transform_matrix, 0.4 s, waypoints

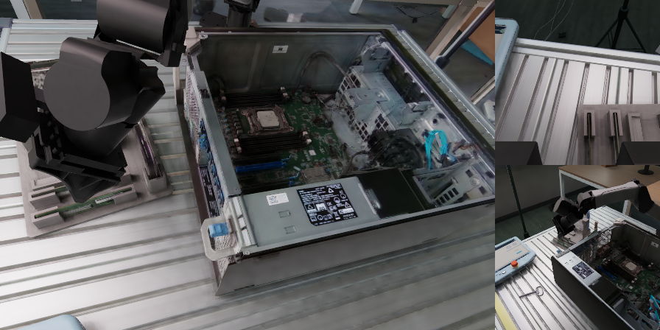R 603 -21 85, 53 -46 -71, -70 -71 -6, 19. Camera 751 198 476, -60 -5 -80, -32 93 18
matrix: 0.483 -0.698 0.529 0.603 -0.529 -0.713 -0.459 -0.021 0.698 -0.058 -0.714 0.085; gripper: 0.019

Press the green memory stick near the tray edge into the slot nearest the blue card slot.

matrix: 0.509 -0.700 0.502 0.602 -0.524 -0.714 -0.465 -0.029 0.683 -0.026 -0.729 0.067; gripper: 0.020
